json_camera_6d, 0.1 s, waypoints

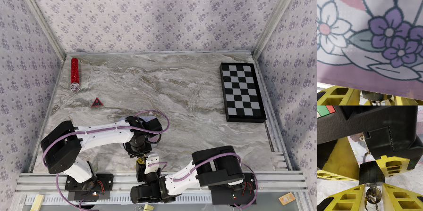R -71 238 916, -39 -54 75, 90 -8 42, 16. L -84 213 930, 0 55 83, 96 -22 15, 31. Camera 952, -1 -51 -86
{"right": {"position": [-0.071, 0.238, 0.916], "rotation": [0.168, -0.838, -0.519, 0.904, -0.078, 0.419], "gripper": 0.016}, "left": {"position": [-0.084, 0.213, 0.930], "rotation": [-0.262, -0.805, 0.532, 0.965, -0.216, 0.149], "gripper": 0.031}}

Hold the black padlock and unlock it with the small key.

{"right": {"position": [-0.074, 0.238, 0.915], "rotation": [0.316, -0.842, -0.438, 0.821, 0.011, 0.571], "gripper": 0.011}, "left": {"position": [-0.086, 0.214, 0.929], "rotation": [-0.263, -0.805, 0.532, 0.965, -0.210, 0.158], "gripper": 0.000}}
